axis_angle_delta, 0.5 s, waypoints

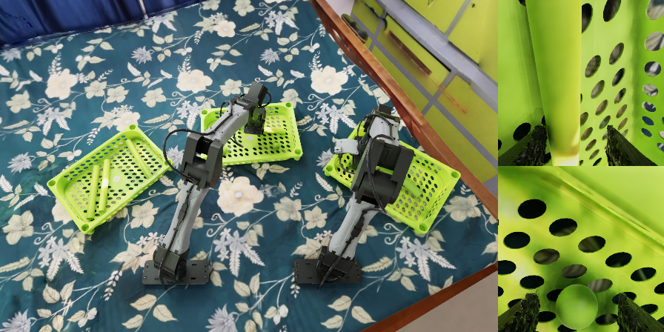R 365 -377 41, 7 1 -100, 98 -16 7, 52. L 535 -35 33, 38 -22 -90, 89 -17 41, 43. Camera -154 -15 966, 48 2 -88, 0 -100 -2

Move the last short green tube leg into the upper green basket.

right position: 0.0 0.1 -0.2; rotation: -0.62 0.58 -0.53 0.5; gripper: 5.3
left position: -0.3 1.0 -0.8; rotation: 0.87 0.31 0.38 3.0; gripper: 4.3
